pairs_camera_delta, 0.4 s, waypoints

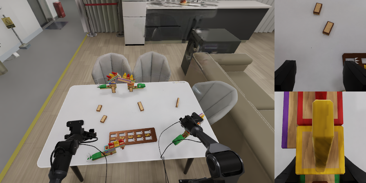R 361 259 847, 41 43 81, 54 59 -59, 31. L -296 230 710, -7 2 100, 100 -4 7, 60. Camera 907, 0 -69 -72

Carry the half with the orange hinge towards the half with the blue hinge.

R: position x=-1 y=-12 z=-5 rotation rx=+1.5 ry=-0.1 rz=-0.6 grip=-31 | L: position x=+0 y=+0 z=+0 rotation rx=+0.0 ry=+0.0 rz=-0.1 grip=+1
